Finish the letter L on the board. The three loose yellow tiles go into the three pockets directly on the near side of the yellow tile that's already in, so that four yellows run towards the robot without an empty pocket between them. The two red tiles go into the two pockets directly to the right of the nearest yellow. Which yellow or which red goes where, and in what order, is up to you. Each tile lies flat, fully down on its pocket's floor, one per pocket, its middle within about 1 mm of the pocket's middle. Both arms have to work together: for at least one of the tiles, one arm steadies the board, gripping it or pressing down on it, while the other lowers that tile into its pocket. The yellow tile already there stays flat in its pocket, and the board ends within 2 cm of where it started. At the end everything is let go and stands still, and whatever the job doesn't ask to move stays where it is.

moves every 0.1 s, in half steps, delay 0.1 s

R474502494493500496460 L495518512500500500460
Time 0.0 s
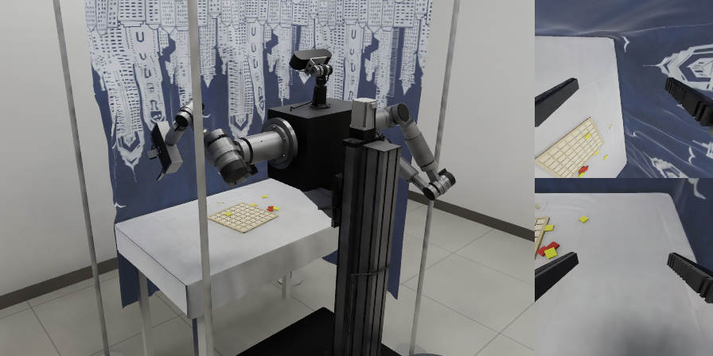C519 R565672746447561559575501566092e655654664 L399628655453569556462427557092e472630632

R449506483484500492460 L489542519500500500460
R415504481478494489460 L500566537496512499460e502564457
R395506480472488487468 L512580551491522498460e491572448
R389502483472464484481 L527586559488532498460
R394502484476444482492 L540582565490536497460
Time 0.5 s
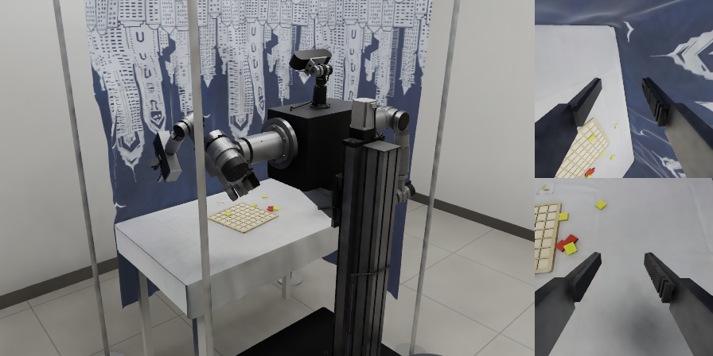C519 R546675742450577540569506572043e623667684 L400640665460570559468429563037e473640625

R398504491479438482500 L550578562490538497470e493544458
R400508492478438479500 L555574562490538497484e483544457
R402508496482438475500 L559574560488538498500
R402510499485438474500 L561572561490538497500
R398514503493436486500 L562570560490538497500
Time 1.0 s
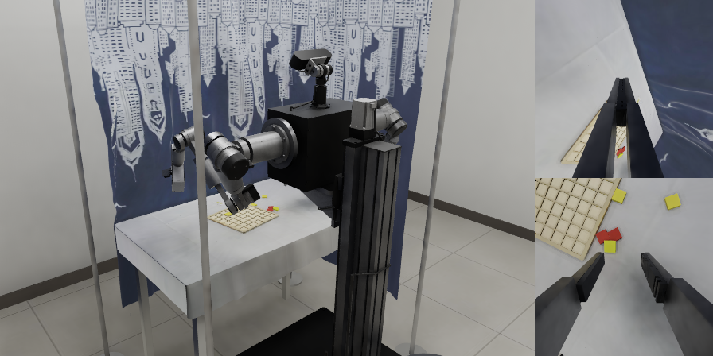C519 R520678740458591496521513597038e593657716 L414659683483576563491435576000e473648617

R393520507498432496500 L566568558490538497500e478518479
R394528511498434499500 L567568556490538497500e471516481
R396532515500434500500 L566568555490538497500
R419542516500442500500 L567568554490536497500
R439548514500452500500 L566570552491536498500
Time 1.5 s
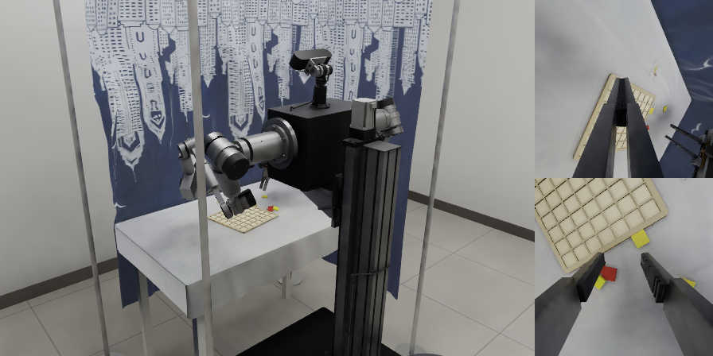C519 R494685743472592473460515591038e572638729 L432676699507582557517442580000e469650615

R465544507502466504500 L556568542491534498500
R484538500502476510500 L547566534491530498500
R495532496500486513500 L526558519494520498500e471498497
R500526494500492513500 L509550505497510497500e476506491
R501520496501494511500 L500542497
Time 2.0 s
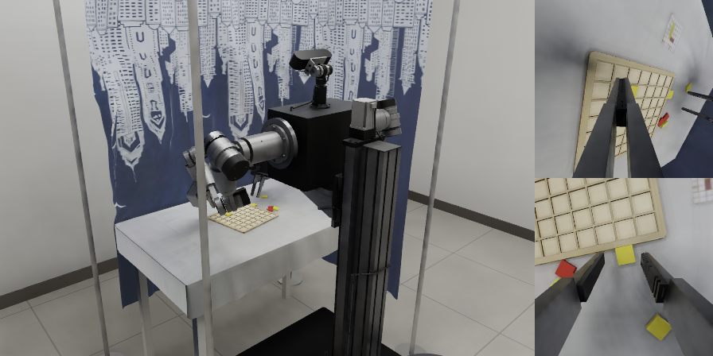C519 R487694745473591468438509578038e565629731 L445692709522584549536446576000e464648616

R501516496501496508500 L500534494
R498510496 L500522494
R500506494e495504491 L500512494
R501504496 L498506496
R500504494 L498506496
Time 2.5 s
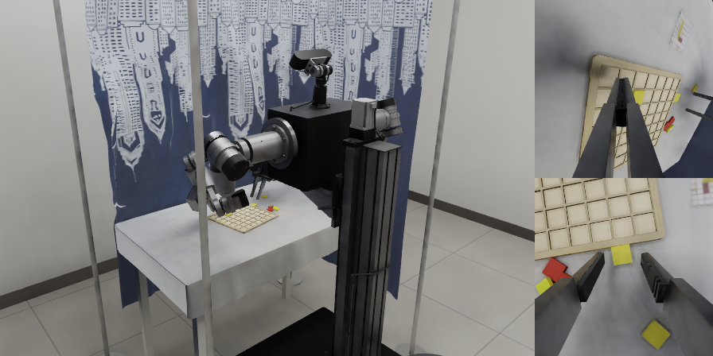C519 R487696746469589468436505576038e567633730 L444696709522584549537446576000e463649615

R500504494 L500508494
R501504496 L498504496
hold
hold
hold
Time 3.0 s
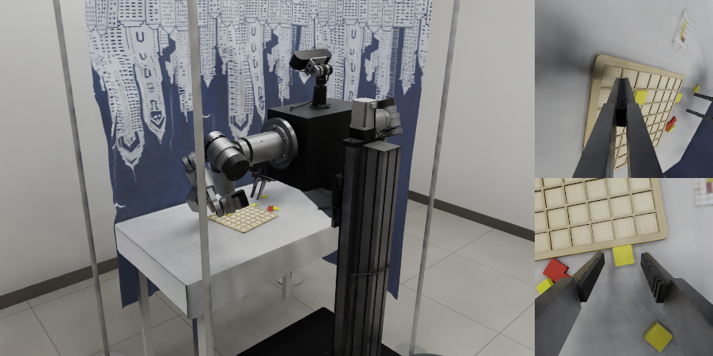C519 R487697745469589468435505576038e568634730 L444696709523584549537446576000e463649615

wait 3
R497512497500498506500 L500510497
R494524495499496510500 L500518494
R495524493499496510500 L500518494
R497520497501496508500 L500516494
R497514497500496506500 L498512496
R498510499 L500510497
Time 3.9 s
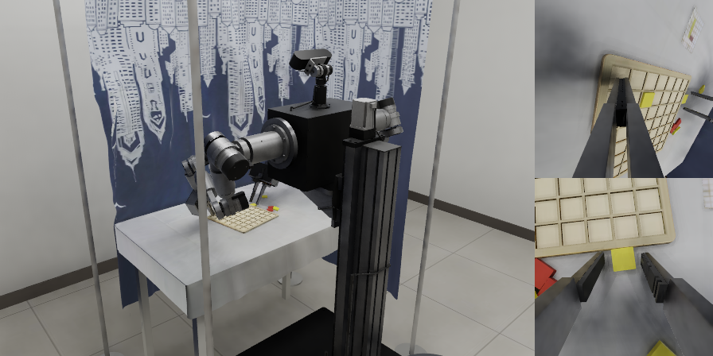C519 R486702744464587467432500573038e570637728 L444700708523584549537446576000e463651613

R500506500 L501506498
L501502498
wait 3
R500502500
hold
hold
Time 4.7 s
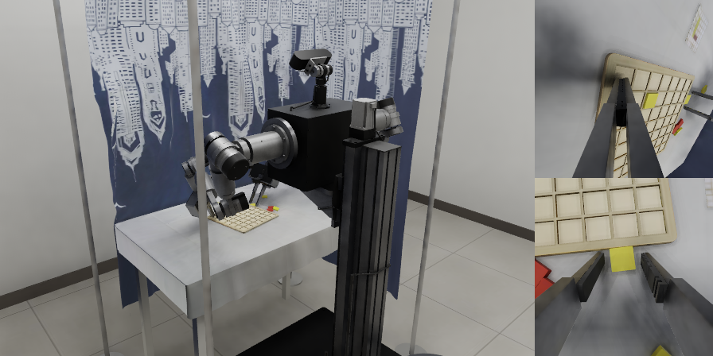C519 R485703744464587467432500573038e570638728 L444701707523584548537446576000e463651613

hold
hold
R501502498502500501475
R500500500502500501475
R500500500500500500484
R500500500500500500489
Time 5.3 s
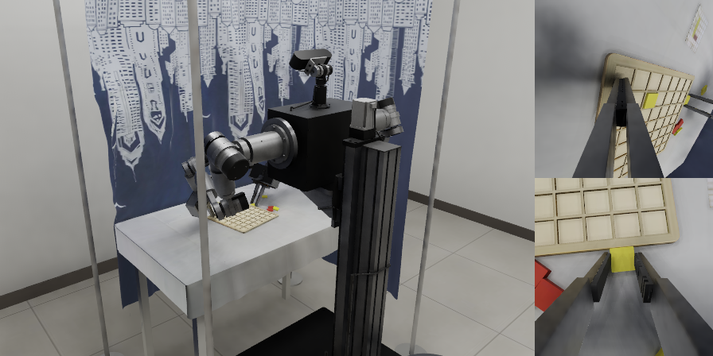C519 R486703743463587467432499573024e570638728 L444701707523584548537446576000e463651613

R500500500500500500489
R500500500500500500489
R503484503 L500502500
R505468504 L498504499
R491454477496498502490
R477444450492494504490 L498504499
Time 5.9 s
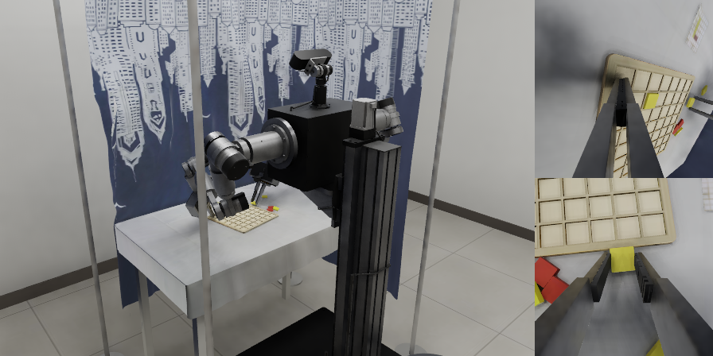C519 R486699743464587466432500573024e570638727 L444701707523584549537447576000e463651613

R466456416489490507490 L498504499
R457472396489490507490 L501504498
R454488386488492505490 L501504498
R454494386488492505490
R463504404491492505490 L500504497
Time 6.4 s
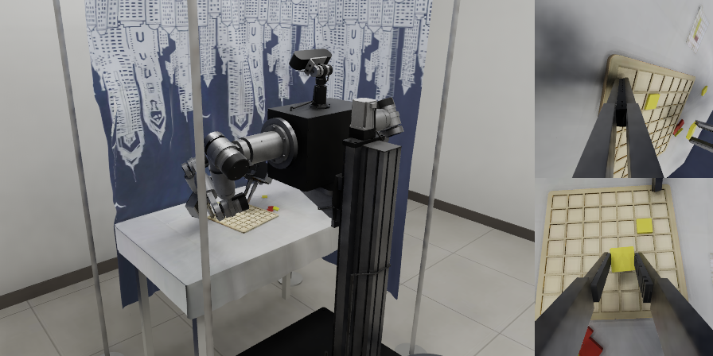C519 R476690720462581455427503568024e565640720 L444702707523584549537446576000e463651612

R468510423493492505490 L498504499
R482518453500498500490
R491524474505504497490 L500504497
R496526489508508496490 L500504497
R498522499509510495490 L501504498
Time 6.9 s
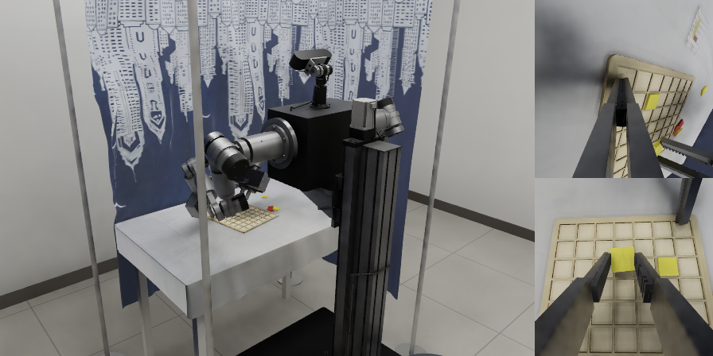C519 R470694706462580454426503567024e562642712 L444702708523584549537446576000e463651612

R500516500507506495490e498508477 L501506498
R500512500505504497490e497506482 L500506497
R501506498 L500504497
L500504497
L500504497
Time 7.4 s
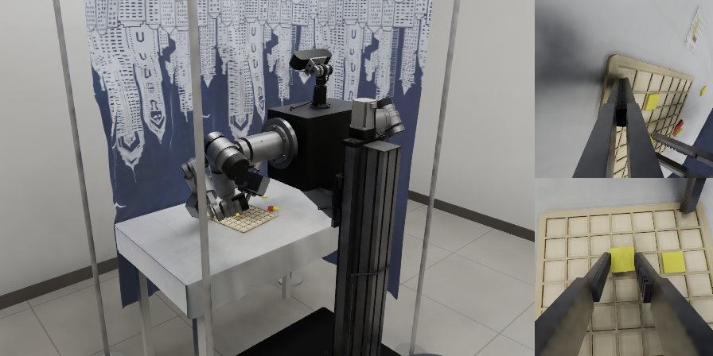C519 R470697705462583460429502571024e562644708 L444702708523584550537445575000e463652612

L500504497
L500504497
L500504497
hold
L500504497
L500504497
L500504497
L500504497
L501504498
L500504497
R500510503504500498490 L500502497
R500518506507500498490 L500504497
R502516504507500498490 L500504497
R500514503505502497490 L500504497
R499510502 L500504497
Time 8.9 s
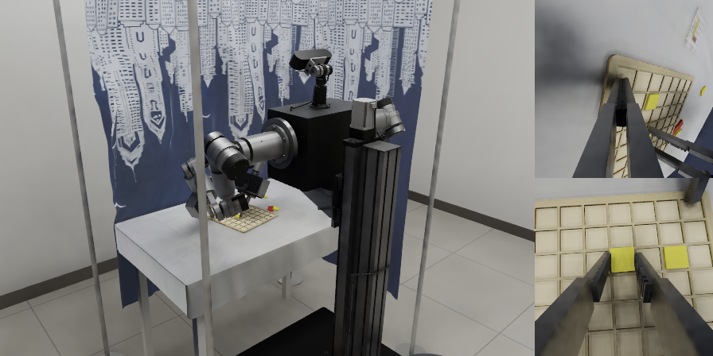C519 R470700706463586464430500571024e562645708 L444702708523584550537445575000e463652612

R500508500504502498490 L500504497
R500504500 L501504496
L501504496
L500504497
L500504497
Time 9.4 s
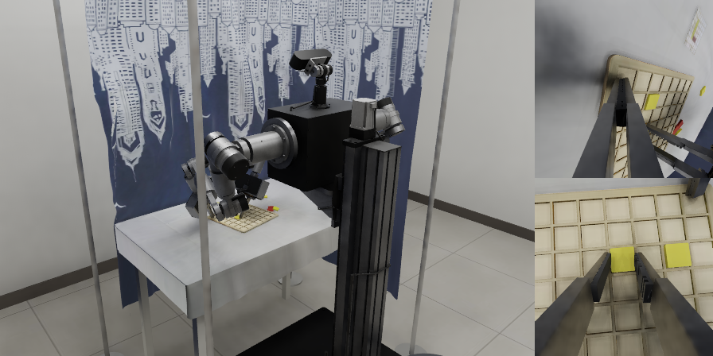C519 R470702706464587466430499572024e562645707 L444702708523584550536445575000e463652612

L500504497
L500504497
L500504497
L500504497
L500504497
L500504497
L500504497
L500504497
L501504496
R500500500500500500514 L500504497
R500500500500500500512 L500504497
R500500500500500500506 L500502497
L500504497
L500504497
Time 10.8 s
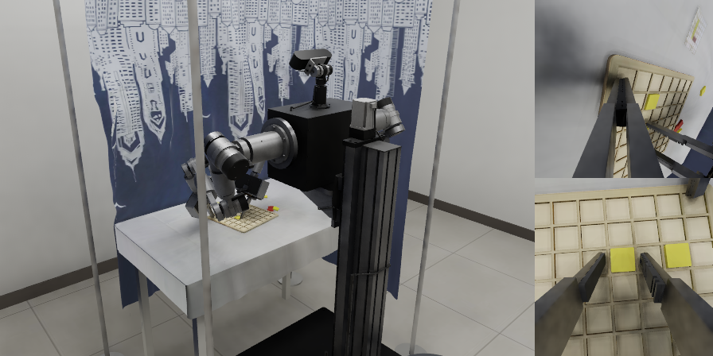C519 R470702706464587466430499572036e562645707 L444702708523584550536445575000e463652612

L500504497
R500488500 L501504496
R500476500 L500504497
R514466530501514498500 L500504497
R525458560503528497500 L500504497
R538470589503536497500 L500504497
R546482604503540497500 L500504497
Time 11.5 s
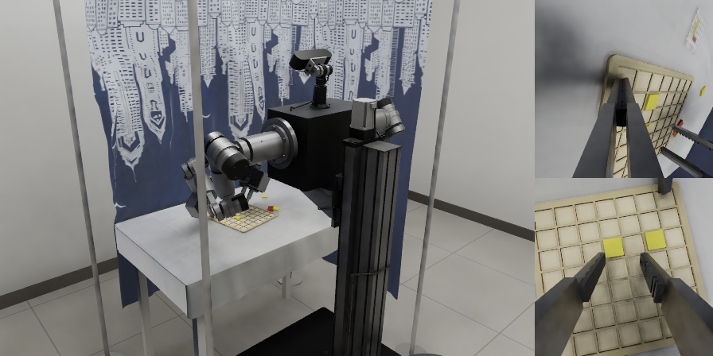C519 R473694715461588472441499581036e565646709 L444702708523584550536445575000e463652612

R551490613504540495500 L500504497
R551492613505540494500 L500502497
R550496612505542494500 L500504497
R550500612504542495500 L500504497
R550504612504540495500 L501504496
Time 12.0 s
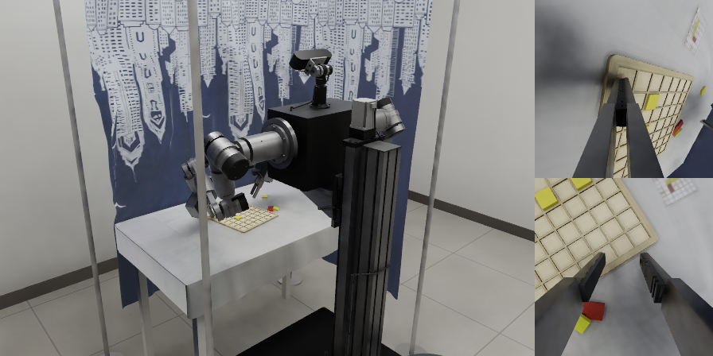C519 R486691744458590491475498597036e573649716 L444702708523584550536445575000e463652612

R548506608504540495500 L500504497
R541508589503532497500 L500504497
R532510571503526497500 L500504497
R518516544502514501500 L500504497
R509522523499502504500 L500504497
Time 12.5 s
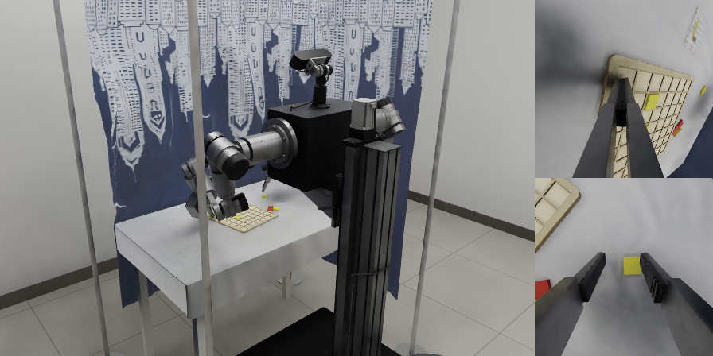C519 R496694766460591506504496600036e579649721 L444702708523584550536445575000e463652612

R505522509498498506500 L500504497
R503520500496496507500 L500502497
R498516499498496506500 L500504497
R500512500499496504500 L501504496
R500506500 L500502497
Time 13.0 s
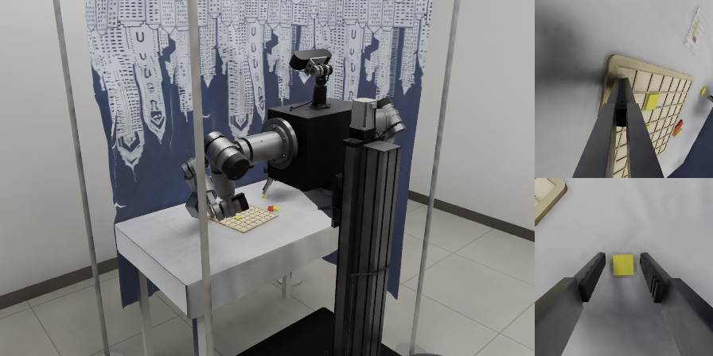C519 R497698769455589504502497600036e582650721 L444702708523584550536445575000e463652612

L500504497
L500504497
L500504497
L500504497
L500504497
L500504497
L500504497
L500504497
L500504497
L500504497
L501502498
L500504497
L500504497
L500504497
R500508500499500502500 L500504497
R500516500498498506500 L500504497
R500518500498496506500 L500504497
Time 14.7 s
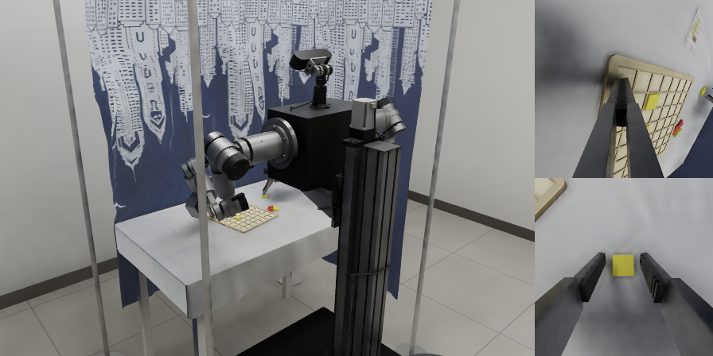C519 R497700769453588502501498600036e582651721 L444702708523584550536445575000e463651612

R500516500 L500504497
R500510500499498502500 L500504497
R500508500 L500504497
R500504500 L500504497
L501504496
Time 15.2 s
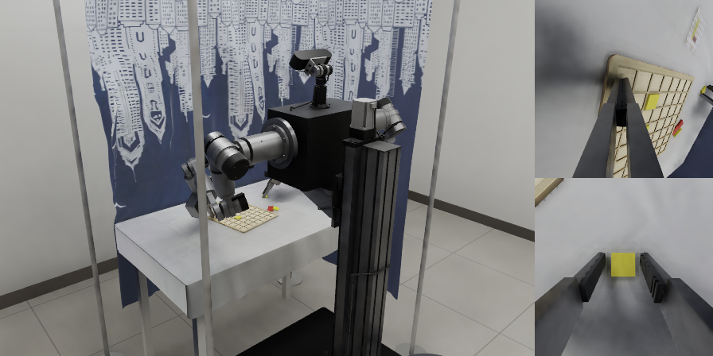C519 R497703769451587500499499600036e584652721 L444702708523584550536445575000e463652612

L500504497
L500504497
hold
L500504497
L501504498
L500504497
L500504497
L500504497
L500504497
L500504497
L500504497
R500500500500500503477
R500500500500500503477 L500502497
R500502500500500500486 L501504496
R500500500500500500490 L500504497
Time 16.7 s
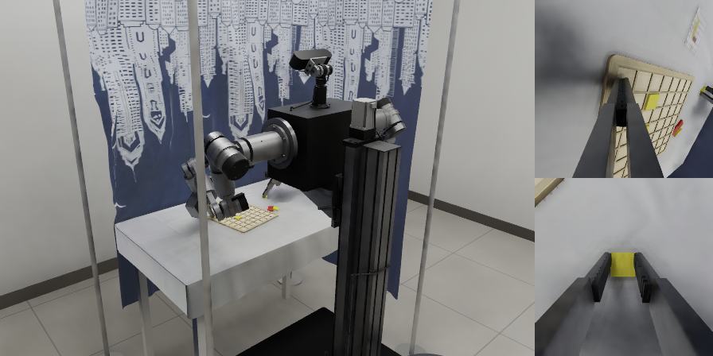C519 R497703768450587500499499600023e584652720 L444702708523584550536445575000e463652612

R500500500500500500490 L500504497
R500500500500500500490 L500504497
R500484500 L500504497
R500468500 L500504497
R490456471499508504490 L501504496
R479450441498518506490 L500504497
R469464409498522509490 L500504497
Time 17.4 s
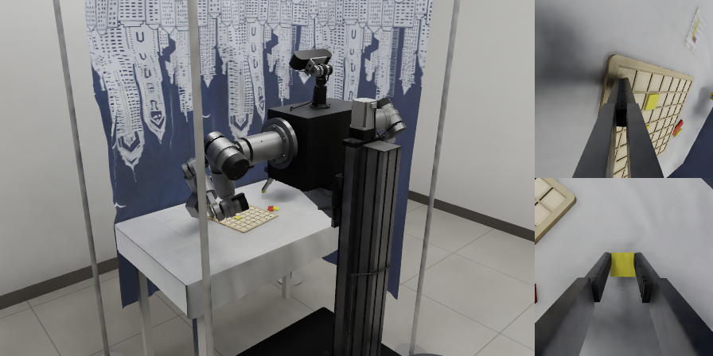C519 R495695766448586503505500600023e584653718 L444702708523584550536445575000e463652612

R463476391497526510490 L500504497
R461486381497526510490 L500504497
R458488382497524510490 L500504497
R458494379497524510490 L500504497
R460496380497526510490 L501502498
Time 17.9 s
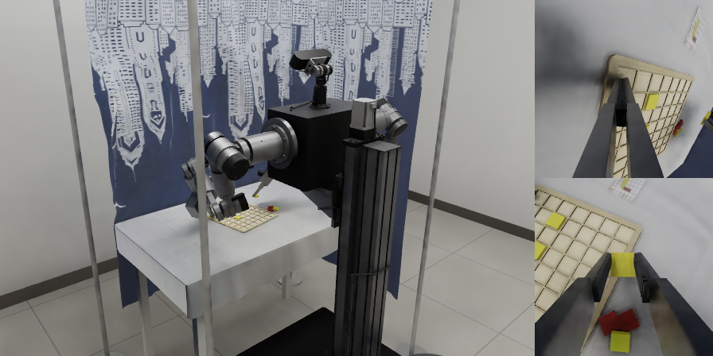C519 R486690737443581513528504596023e582661693 L444702708523584550536445575000e463652612

R460500380497526510490 L500504497
R460504380498526509490 L500504497
R467506399498522509490 L500504497
R473508420499516507490 L500504497
R484518450498514499490 L500504497
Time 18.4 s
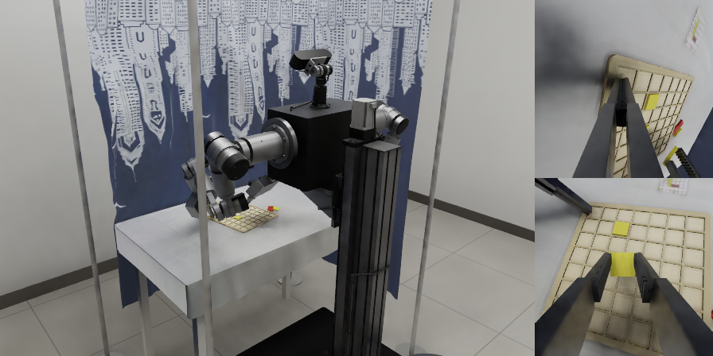C519 R476691709440576525549509587023e581661666 L444702708523584550536445575000e463651612

R492522470498512490490 L500504497
R497522487499512486490 L500504497
R498518496499510486490 L500504497
R497514500499508489490e479494516 L500504497
R499510502499506492490e483498520 L500504497
